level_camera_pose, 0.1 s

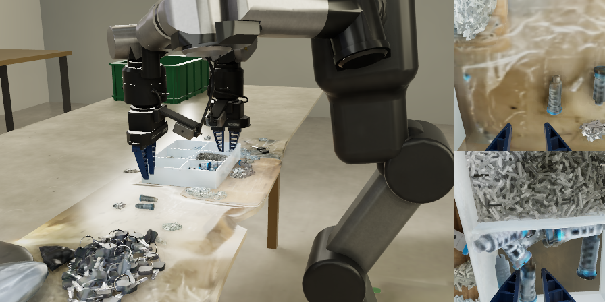R 0 378 1317, 1 100 0, -96 0 29, 17. L -170 341 1047, 2 100 6, -25 6 -97, 26. Camera 401, 0 27 96, 100 0 0
R500594579501600500404500529017 L457585512502600506475506403026

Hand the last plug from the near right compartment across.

R500595579501600500404501529017 L458580517504599512475512404027
